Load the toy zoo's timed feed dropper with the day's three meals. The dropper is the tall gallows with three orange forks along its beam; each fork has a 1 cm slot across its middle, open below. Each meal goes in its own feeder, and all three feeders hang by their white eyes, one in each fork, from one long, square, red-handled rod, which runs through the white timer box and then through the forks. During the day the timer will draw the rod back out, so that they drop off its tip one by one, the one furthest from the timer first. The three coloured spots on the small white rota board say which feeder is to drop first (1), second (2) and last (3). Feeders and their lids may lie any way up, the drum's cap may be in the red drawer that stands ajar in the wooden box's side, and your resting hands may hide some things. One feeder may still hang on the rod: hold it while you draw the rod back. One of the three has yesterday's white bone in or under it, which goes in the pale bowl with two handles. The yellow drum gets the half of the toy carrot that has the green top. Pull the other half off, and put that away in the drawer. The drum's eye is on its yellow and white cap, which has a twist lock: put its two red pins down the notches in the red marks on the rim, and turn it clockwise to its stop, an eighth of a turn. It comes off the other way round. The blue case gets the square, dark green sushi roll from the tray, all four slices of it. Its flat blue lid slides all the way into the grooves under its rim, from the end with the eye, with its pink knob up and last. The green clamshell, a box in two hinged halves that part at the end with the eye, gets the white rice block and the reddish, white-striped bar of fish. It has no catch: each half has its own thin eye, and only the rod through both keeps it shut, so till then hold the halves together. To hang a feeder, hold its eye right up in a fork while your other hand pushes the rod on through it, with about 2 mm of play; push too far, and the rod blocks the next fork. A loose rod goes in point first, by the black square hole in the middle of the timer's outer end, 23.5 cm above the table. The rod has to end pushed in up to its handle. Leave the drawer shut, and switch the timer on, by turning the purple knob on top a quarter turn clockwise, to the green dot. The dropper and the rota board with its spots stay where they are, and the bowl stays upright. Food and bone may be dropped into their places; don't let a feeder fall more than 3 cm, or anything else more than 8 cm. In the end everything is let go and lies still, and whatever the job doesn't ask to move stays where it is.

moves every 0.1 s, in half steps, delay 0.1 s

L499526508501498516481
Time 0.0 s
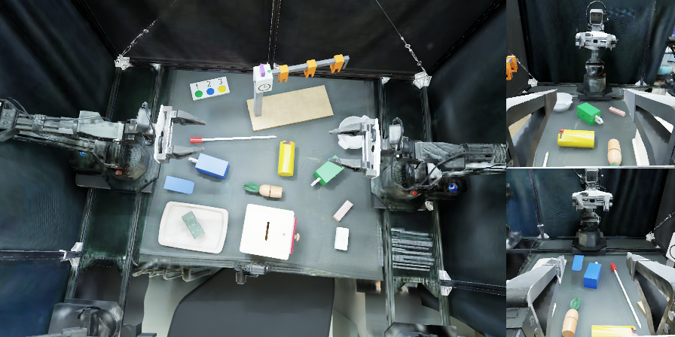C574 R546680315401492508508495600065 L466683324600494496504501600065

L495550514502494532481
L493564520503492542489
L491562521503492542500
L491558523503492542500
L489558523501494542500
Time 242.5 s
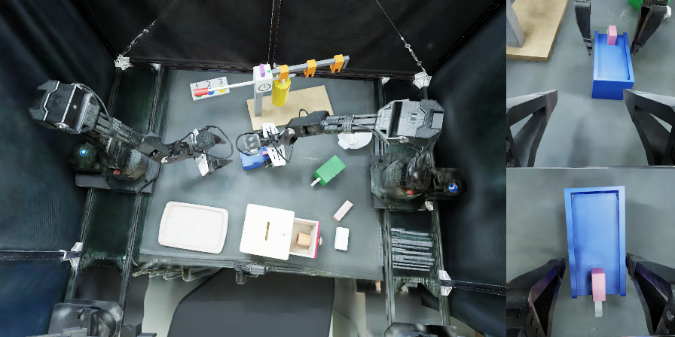C574 R506755331458590490476499597064 L478741335582552524470503595064

R498512502503498492500 L453464555491494509500
R500506504 L451464553491496511500
R502502506 L451466551493496510500
R500500506 L451462547495498512500
R500498506 L453456543497500512500
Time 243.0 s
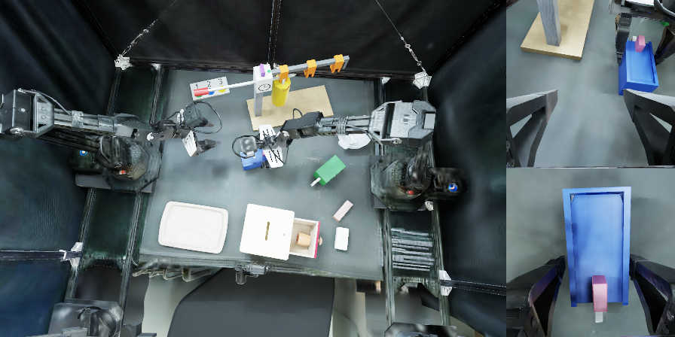C574 R505758331462592491475499597064 L467732347578558524466508594064

R500500504 L457454541497500512500
R500500504 L456450539499500512500
R500500504 L454446535499502514500
R502498504 L456446531499502514500
R502498504 L458444529499504514500
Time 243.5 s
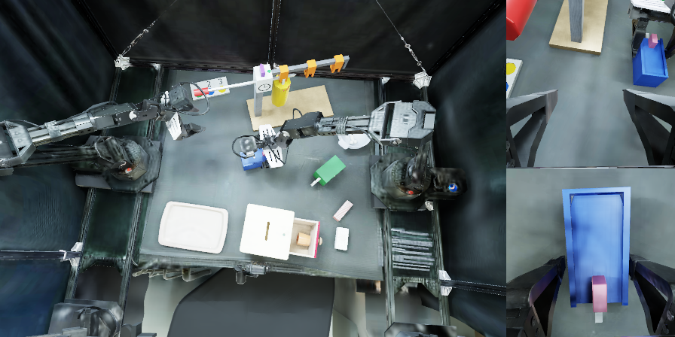C574 R505758331462592491475499597064 L457721355573565523466505594064

R502498504 L458438527501506514500
R500498504 L461440525499506514500
R502498504 L465436522499506514500
R502500504 L471434520499510514500
R500498504 L475436520501510512500
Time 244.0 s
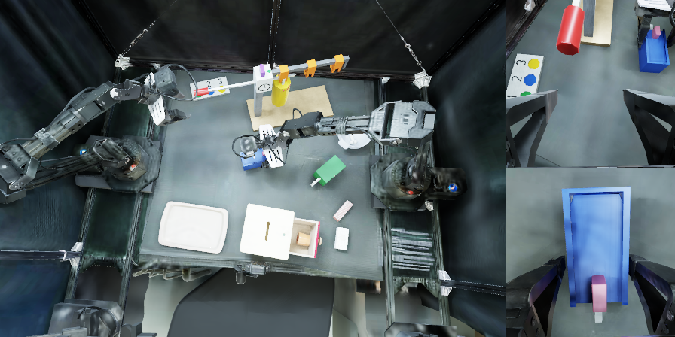C574 R505758331462592491474499597064 L447708359567572521470500595064

R500498504 L487460515499506508500
L495468516498506506500
R502498504 L501470518498508506500
L501468522498508504500
L503472520498506504500
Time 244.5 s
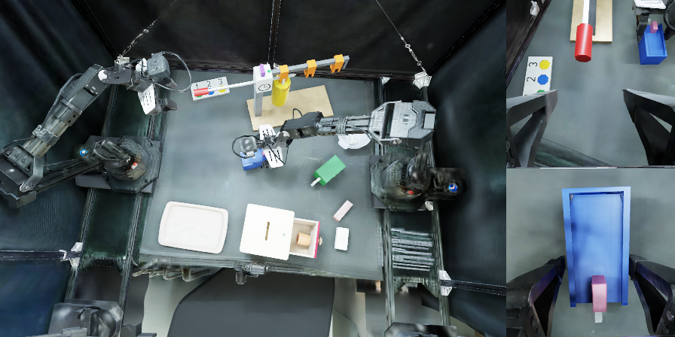C574 R505758331462592491474499597064 L444699362564575518476497597064

L505480514
R500498504 L511494511
L515506511
L517510509
L519512509
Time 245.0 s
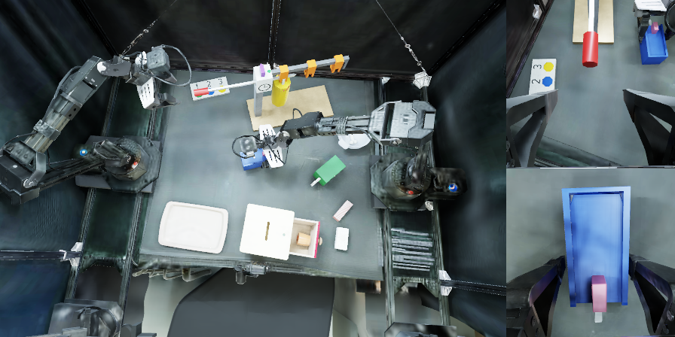C574 R505758331462592491474499597064 L444696365563576518478496597064

L518516507496504500500
L516516503
L512514501
L510510499
L508510497
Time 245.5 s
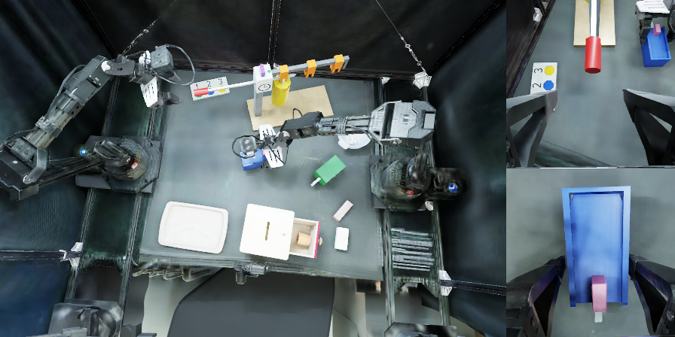C574 R505758331462592491474499597064 L446697366564575518478495598064

L506510500
L506510500
L506510500
L506510500
L506510500
L504508498
L504506498
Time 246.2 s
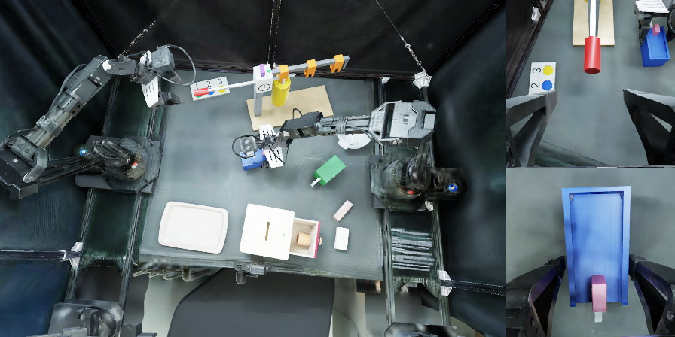C574 R505758331463592491474499597064 L447698366563576517479496598064

L504504500
L504504500
L504504500
L504504500
L504504500
L504504500
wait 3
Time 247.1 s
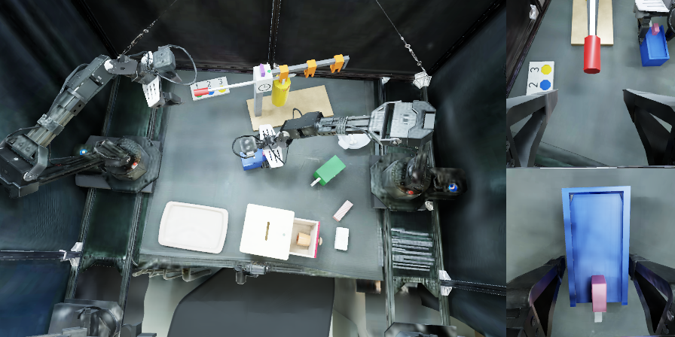C574 R505758331463592491474499597064 L447699366563576515479498598064

hold
R500500500500500500460 L500498498500500500460
R500500500500500500460 L500498500500500500460
R500500498500500500460 L500498500502500500460
R502502498500500500460 L500498500502500500468
R500500498500500500460 L500500500500500500481
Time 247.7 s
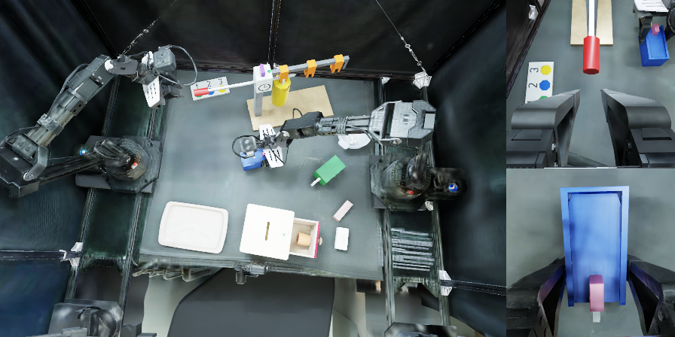C574 R505758331462592491474499597054 L447699366563576515479497598011

hold
hold
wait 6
R500480500
R500460500
R503448508506492502490
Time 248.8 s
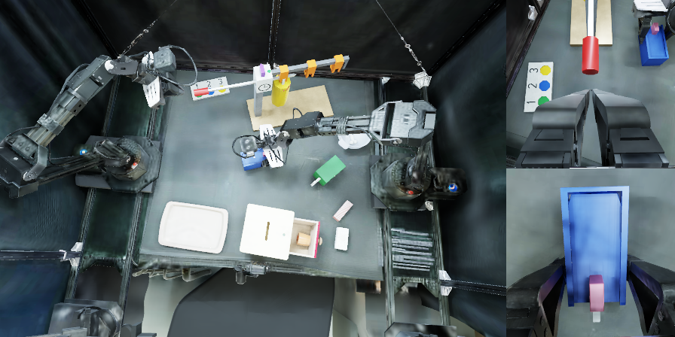C574 R506757331463593491475499597054 L447699365563576515480498598000

R503446516510486503490
R508462524518474505490
R512474531524466504490
R516484535526464504490
R522490535528462502490
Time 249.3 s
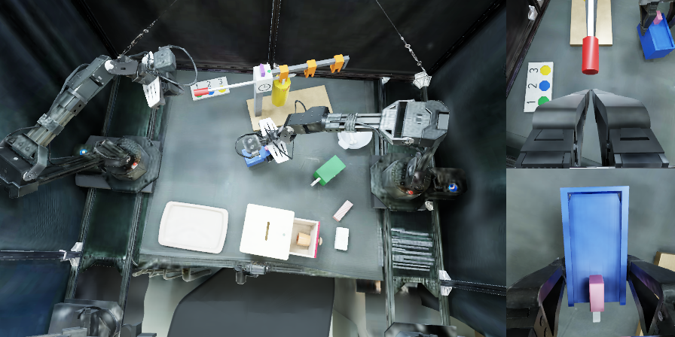C574 R507749335463593495459488590054 L447699365563576515480498598000

R524494531526462502490
R524494529526462502490
R522494527526462502490
R522494527526462502490
R522496525526462502490
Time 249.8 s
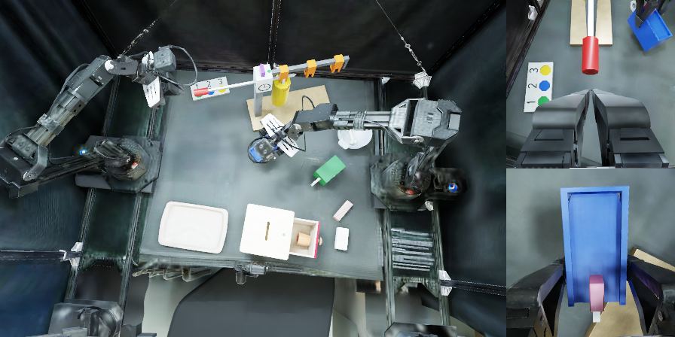C574 R512747341461592502434471570054 L447699365563576515480498598000

R523498523526462502490
R521496521526462504490
R521496519524464504490
R521496517524464504490
R521498515526464502490
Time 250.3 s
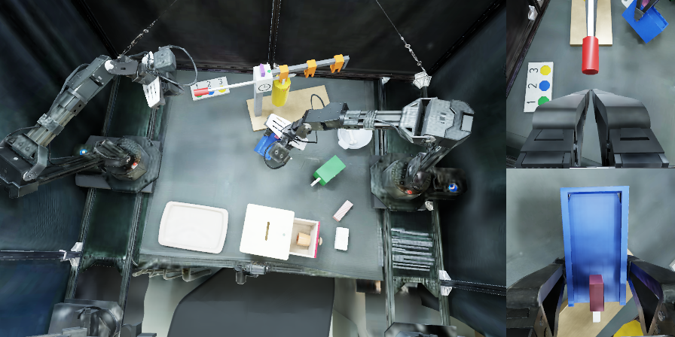C574 R516745345457590508418458539054 L447699365563576515480498598000

R521498513526464504490
R521498511526464504490
R521498511526464504490
R521496509526466506490
R521496509529468508490
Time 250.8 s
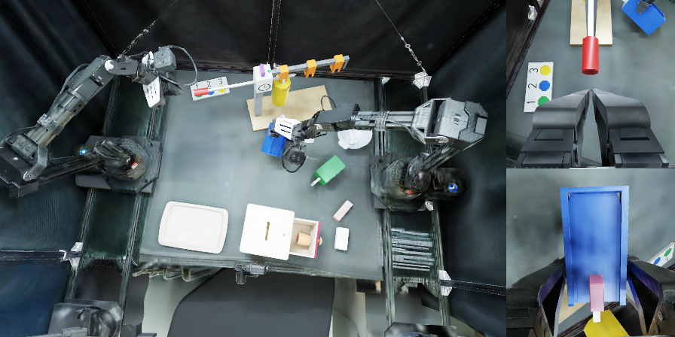C574 R519743348450586512414449504054 L447699365563576515480498598000

R518496507529470508490
R521496509531472508490
R523496511533474510490
R525494514537478512490
R527492518537482512490
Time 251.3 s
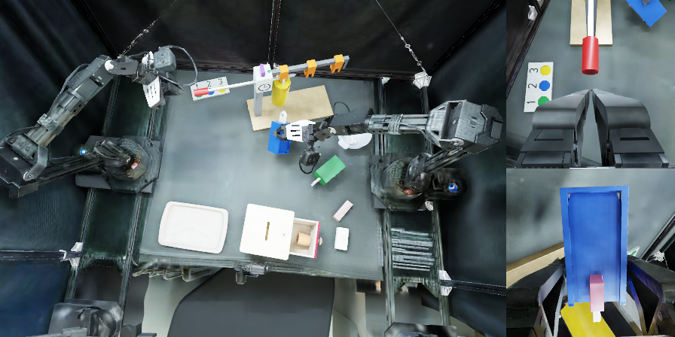C574 R522739349439577519422446470054 L447699365563576515480498598000

R532490526541490511490
R534488536543496511490
R543492547543508507490
R550494555538520506490
R558498562536528500490
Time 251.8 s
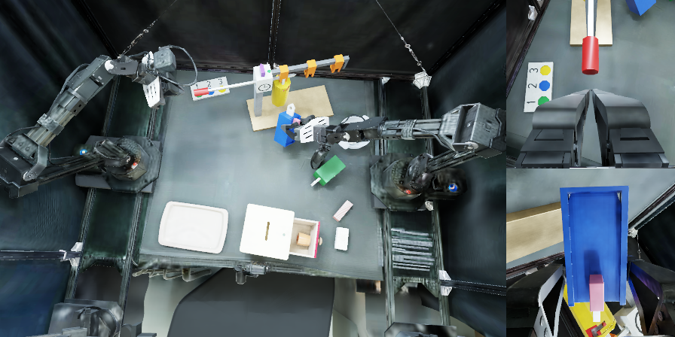C574 R528734356431561538429452448054 L447699365563576515480498598000

R560502564534532496490
R562506562529536490490
R560510556527536486490
R557520552525536480490
R557524550523536477490
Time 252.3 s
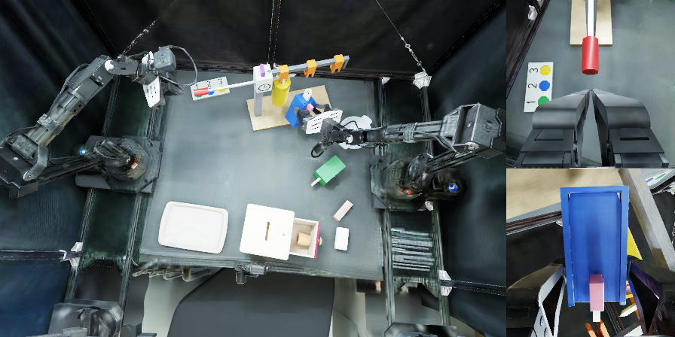C574 R541730371446549568416466458054 L447699365563576515480498598000

R547526547520534475490
R533524544520532473490
R512522537518524473490
R500520530516518473490
R483518523514512475490
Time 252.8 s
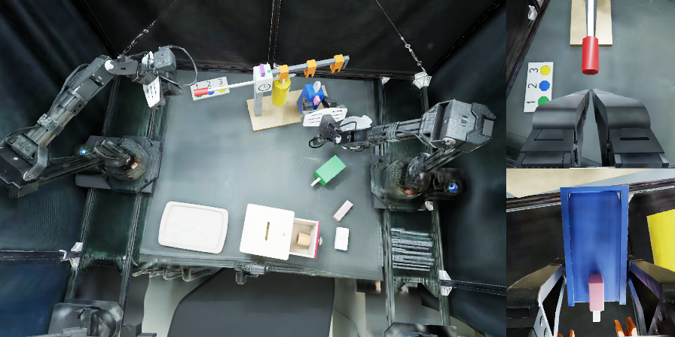C574 R549732381472544586404485477054 L447699365563576515480498598000

R473518520512508475490
R467508516511502479490
R465496514509498481490
R474476508507496488490
R484464501503496492490
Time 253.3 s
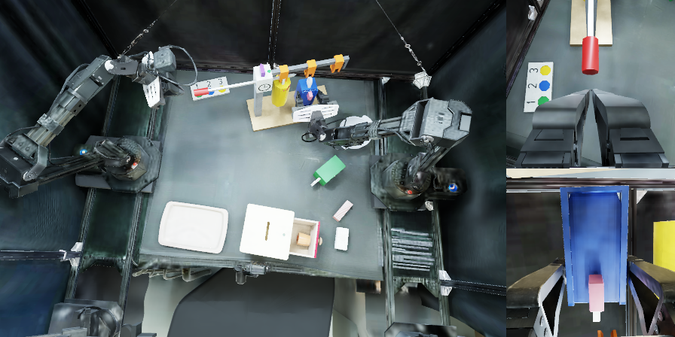C574 R545731386482540590402499481054 L447699365563576515480498598000

R490472497502498494490
R492484497
R492498497
R492500497504496496490
R490500497504496496490
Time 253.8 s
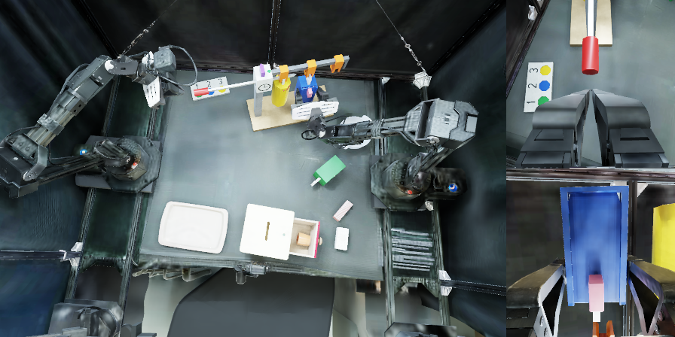C574 R544728386484540590402500482054 L447699365563576515480498598000

R490498497504496496490
R492500497502496496490
R492500497502496496490
R490502497502494496490
R490500497504496496490
R490500499504496498490
R492502497504496496490
R492502497502496496490
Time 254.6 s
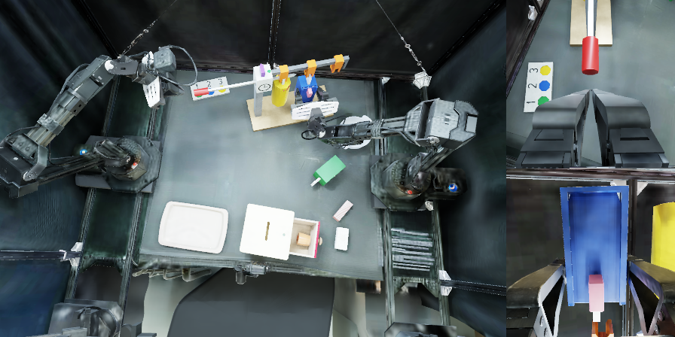C574 R544727386484539590402501482054 L447699365563576515480498598000

R492502497
R492502497
R492502497502496496490
R490502497502494496490
R490498497502496496490
R490496499
R488492499
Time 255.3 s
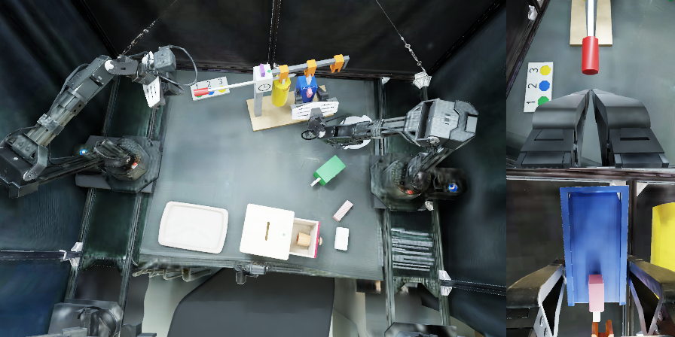C574 R544727386484540590402501482054 L447699365563576515480498598000

R488492497504496496490
R490492497
R490496497
R490498497
R490498497
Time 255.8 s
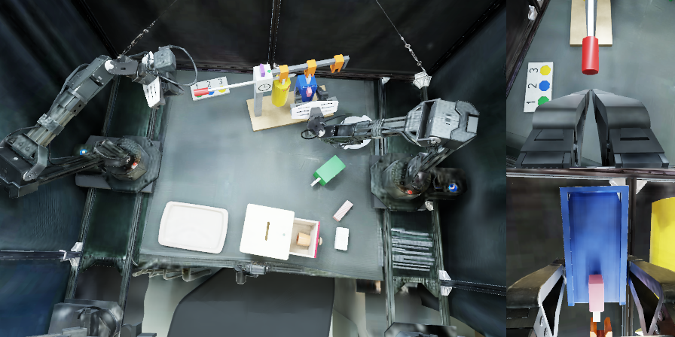C574 R544726386484539590402501482054 L447699365563576515480498598000

R490500497
R490500497
R492500499
R492500499
R490500497
R490500497
R490500497
R490500497
R490500497
R494500498
R496502498
R498504500
R500504500
R500504500
R500504500
R500504500
R500504500
R500504500
R500504500
R500504500
R500504500
hold
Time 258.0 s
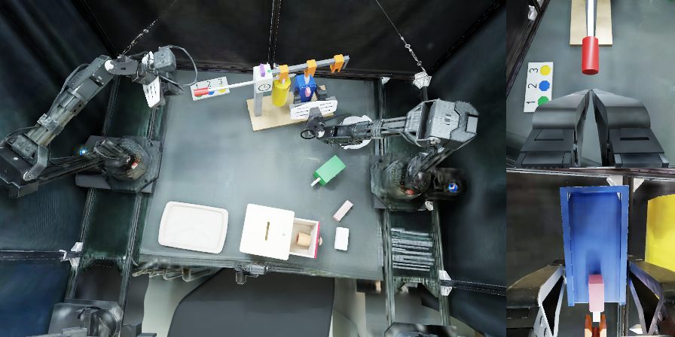C574 R542726386483539591402502481054 L447699365563576515480498598000

R502496500 L506506502
R502486500 L512514501
R504480500 L516522501
R502472500 L520524499
R500474500 L514516499
R500478500 L512514499
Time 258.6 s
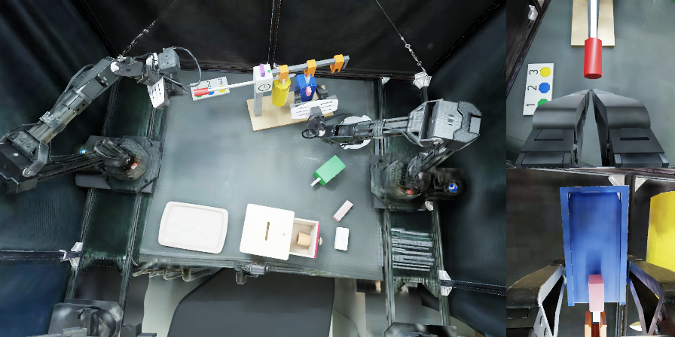C574 R543724386484539591402504480054 L450702367563576516479497598000

R498476500 L510514499
R498474500 L514516497
R500480500 L510512495
R500480498 L506508496
R500478500 L502504498
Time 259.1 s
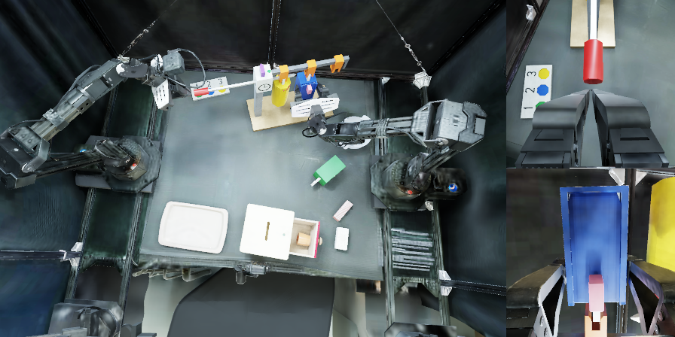C574 R543721386484539591402504480054 L452704367563576516479497598000

R498474500 L502504496
R498480500 L502502496
R500486498 L502502496
R498488498 L502502496
R498490498 L502502496
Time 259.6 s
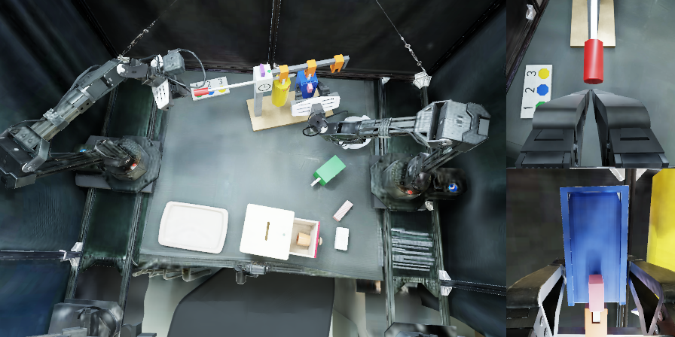C574 R543719386484539591402504481054 L452704367563576516479497598000

R498490498 L502502496
R498490500
R498490500
R498490500
R500490500
R500490500
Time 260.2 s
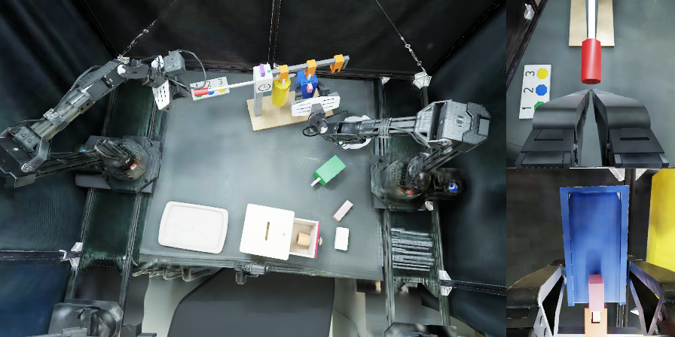C574 R543719386484539591402504481054 L452704367563576515479498598000

R500492500
R500494500
R500494500
R500494500
R500494500
R500496500
R500496500
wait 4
L510500503
R500500500 L522500505
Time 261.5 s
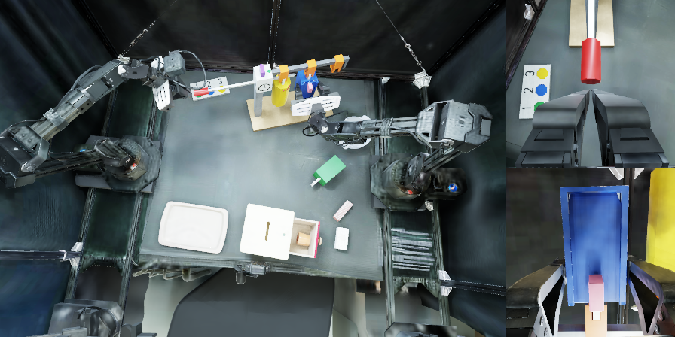C574 R543719386483539591402503480054 L452705367563576515479498598000

L530498506
L535494510
L535490512
L537490512
L527488508
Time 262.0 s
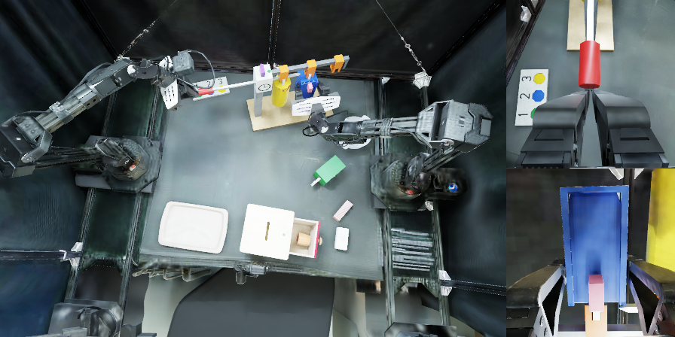C574 R543719386483539591402503480054 L457706367562577514479499598000

L524488506
L523488509
L525488508
L518488507
L516486505
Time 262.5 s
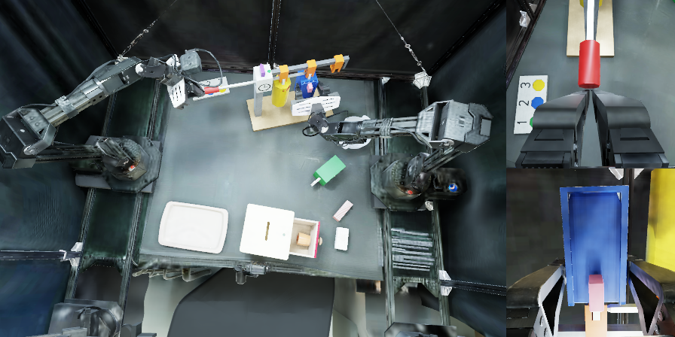C574 R543719386483539591402503480054 L462706368562577514479499598000

L518486507
L522486507
L520486507
L516486505
L510488503
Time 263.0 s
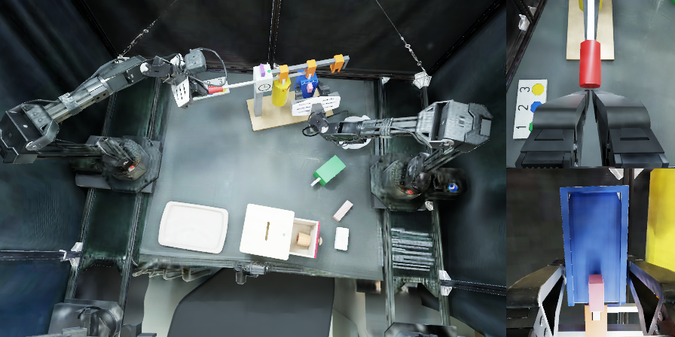C574 R543719386483539591402503480054 L464706369562577514479499598000

L508486505
L506486504
L506488504
L506486504
L506488504
L506486504
L506486504
L506486504
L506486504
L506486504
L504488502
L502494502
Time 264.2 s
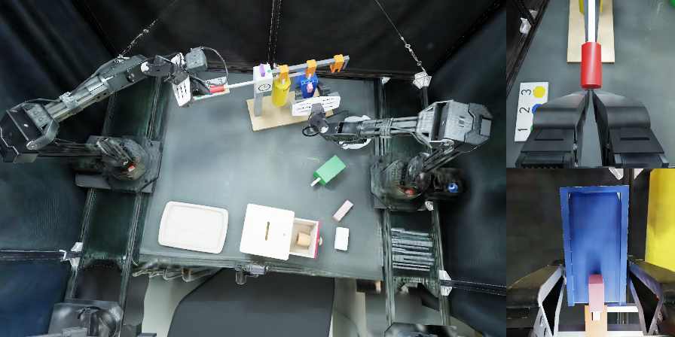C574 R543719386483539591402502480054 L465705369563577515479498598000

hold
hold
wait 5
L512498501
L522498505
L528500506
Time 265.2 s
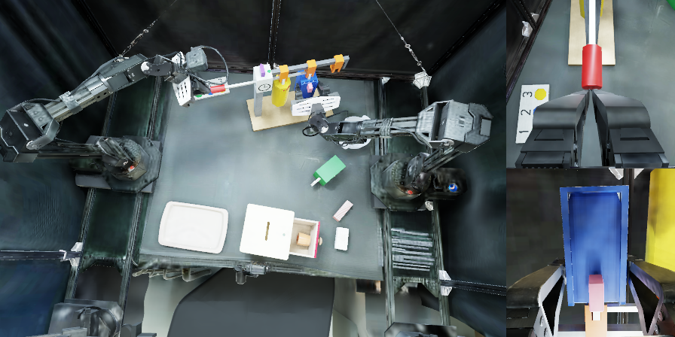C574 R543719386483539591402503480054 L467704370563576515479498598000

L524504504
L520504505
L512504503
L512504503
L514504503
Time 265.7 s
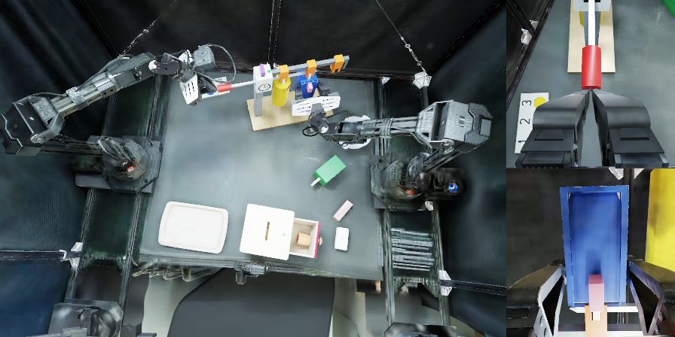C574 R543719386483539591402503480054 L471704370564576515480498598000

L516504503
L514504503
L508504501
L504504502
L500504500
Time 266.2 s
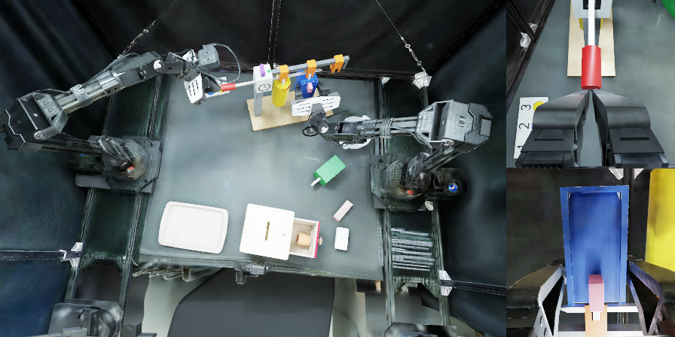C574 R543719386483539591402503480054 L474704371564576515480498598000

L500504502
L500504500
hold
L500504500
L500504500
L498506500
L498504500
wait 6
R500500500500500500514
R500500500500500500511
R500500500500500500510
R500506498
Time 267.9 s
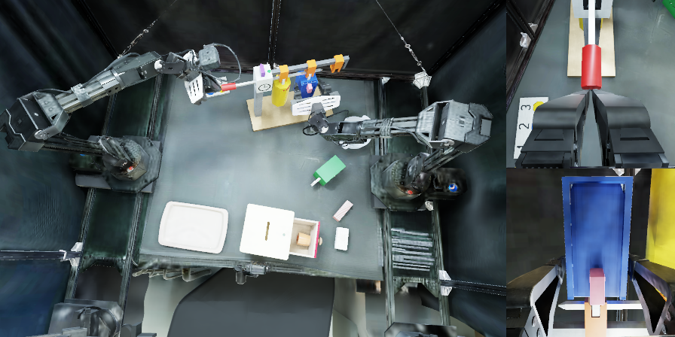C574 R543717386483537591402503480063 L474704371563576515480498598000

R500508498
R500508496
R500508496
R505508478 L484482497
R507508457 L468462494
R513512445494502500500 L472464496
R516516441494502498500 L486474505
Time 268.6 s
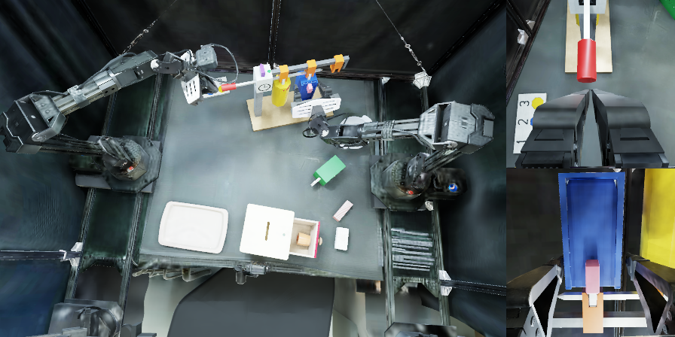C574 R542716382482536592402503480064 L471702369563577514481498598000

R518516443494502498500 L496486506
R518518441494502498500 L498488506
R524528442482510503500 L498488506
R528538444472518508500 L498488506
R533544448465524512500 L498488506
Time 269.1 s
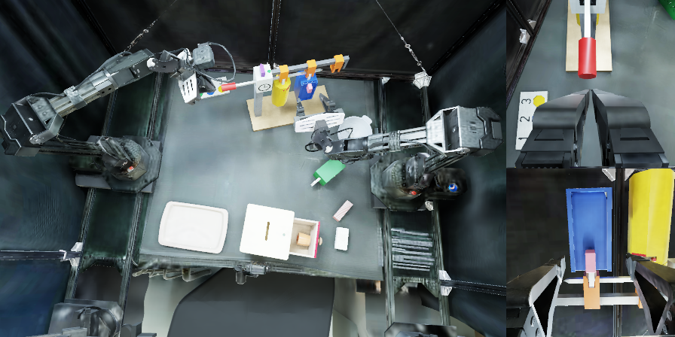C574 R545717370484540590402500482064 L470701369562577514481498598000

R529544450461528515500 L498488506
R527540450461528515500 L498488506
R525536448461528515500 L498492504
R523534448459528515500 L498494504
R523534446459528515500 L500496502
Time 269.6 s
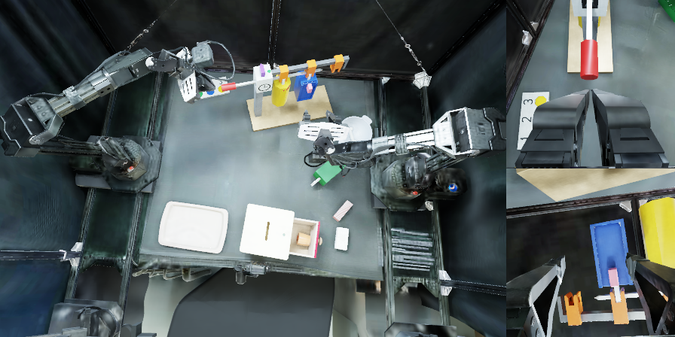C574 R551723360496560580401488503064 L470700370563576514480498598000

R523534444459528515500
R522534442459528515500
R522534440459528513500
R522534440459528515500
R520534439457528515500
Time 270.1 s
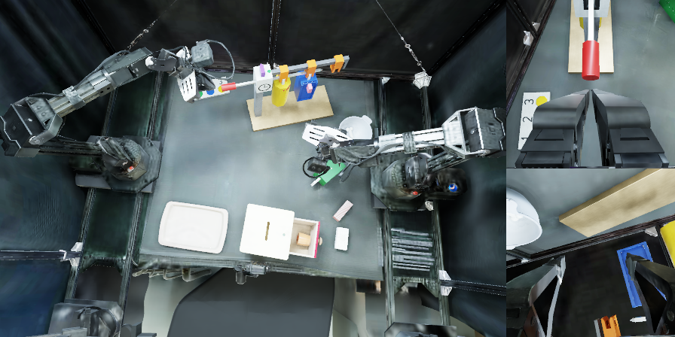C574 R557729349503579561405483527064 L470700370563576515480498598000

R520534439457528515500
R522536438457530513500
R522538436459532513500
R522540434459532511500
R522540432459532511500
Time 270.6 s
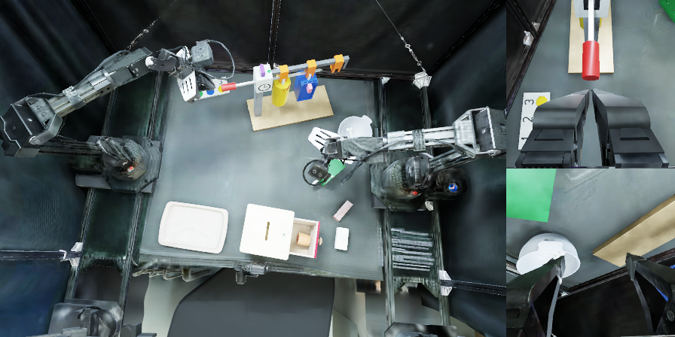C574 R561734337504593537414484549064 L470700370563576515480498598000

R520540431459534511500
R518540433459534511500
R511530453470524508500
R507528459476522508500
R505530458476524508500
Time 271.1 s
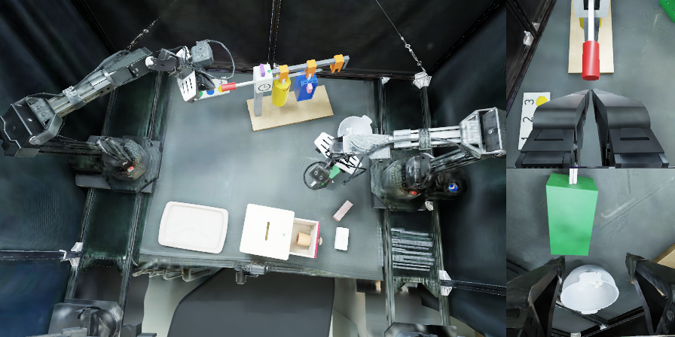C574 R564739325502599513425492566064 L470700370563576515480498598000

R507532457476524506500
R506526468480520503500
R503526480486514503500
R501526486490510503500
R501530490492510501500
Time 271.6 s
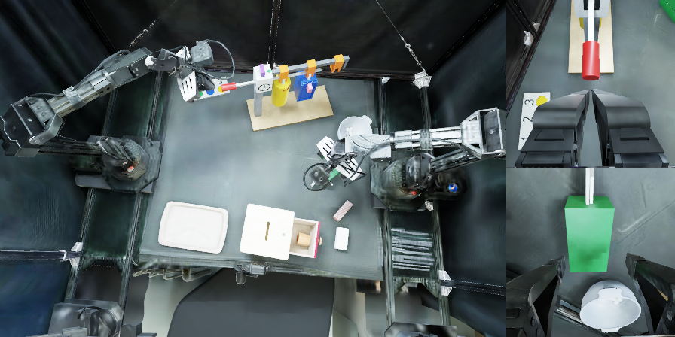C574 R565743320499600504432497573064 L470700370563576515480498598000

R503532490492508499500
R503532490492508499500
R501530490492508499500
R501526492494508498500
R503522492494508498500
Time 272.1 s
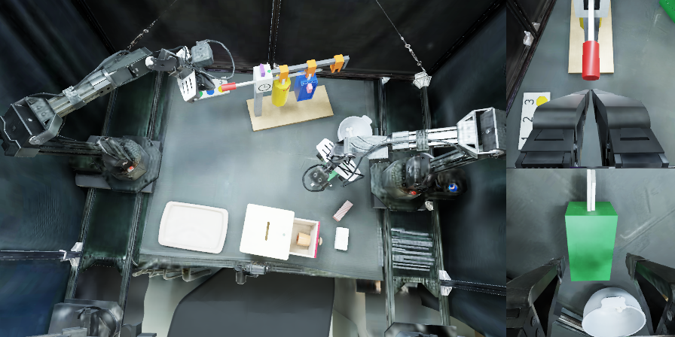C574 R565746319498600502433497574064 L470700370563576515480498598000

R504518494494508498500
R504516494494506498500
R504514494494506498500
R504514494494508498500
R504514494496508498500
R504514494496506498500
R504514494494506498500
R504514494494506498500
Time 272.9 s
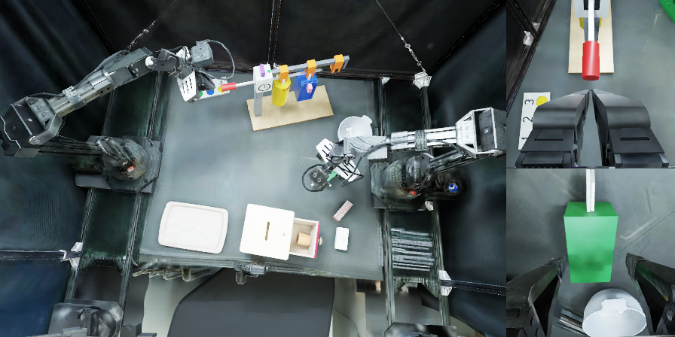C574 R565747319498600502433497574064 L470700370563576515480498598000

R503514492494506498500
R504514494494506498500
R504514494494506498500
R504514494494506498500
R503514492496506498500
R503514492496506498500
R504514494494506498500
R503514492494506498500
R503514492494506498500
R503514492494504498500
R504514494494506498500
R503514492494506498500
R503514492496506498500
R503514492496506498500
R504514494494504498500
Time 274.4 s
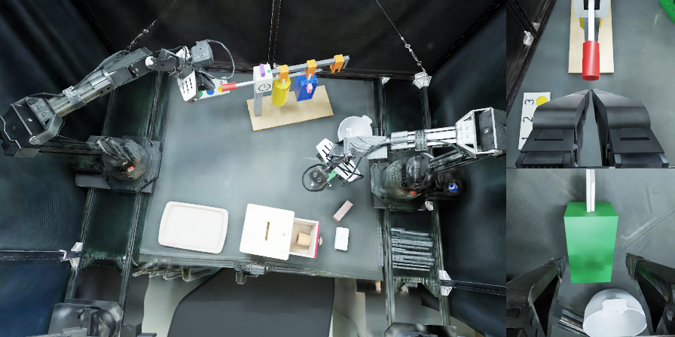C574 R565747319498600502434497575064 L470700370563576515480498598000

R503514492494504498500
R503514492494506498500
R503514492494506498500
R504514494494506498500
R503514492494506498500
R503514492496506498500
R503514492496506498500
R504514494494506498500
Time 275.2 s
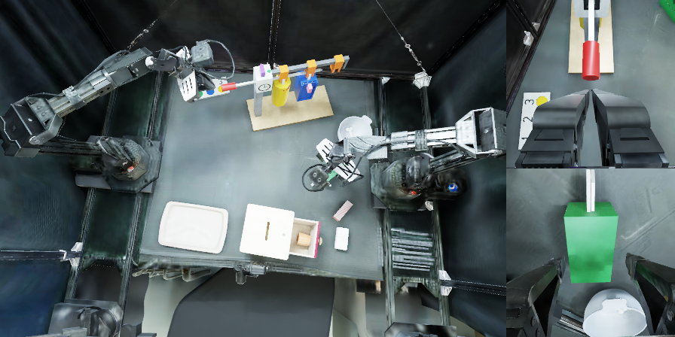C574 R565747319498600502434497575064 L470700370563576515480498598000

R503514492494506498500
R503514492494506498500
R503514492494504498500
R504514494494506498500
R503526492494506498500
R503536492496506498500
R503542492496506498500
R505540492494506498500
